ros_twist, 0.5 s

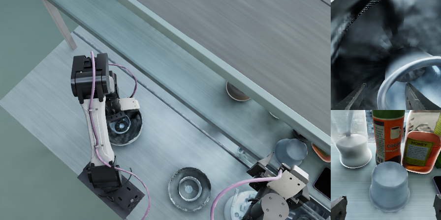R 315 -158 517, 95 1 -32, 1 -100 0, 88. L 208 406 60, -5 -8 -100, -51 -86 9, 40. Camera 44 13 1305, 24 20 -95, 64 -77 0

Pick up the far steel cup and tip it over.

right_twist: {linear: {x: -0.001, y: 0.002, z: -0.001}, angular: {x: 0.00, y: 0.00, z: 0.01}}
right_gripper: {position: 0.089}
left_twist: {linear: {x: 0.001, y: 0.001, z: 0.000}, angular: {x: 0.00, y: 0.00, z: 0.00}}
left_gripper: {position: 0.040}
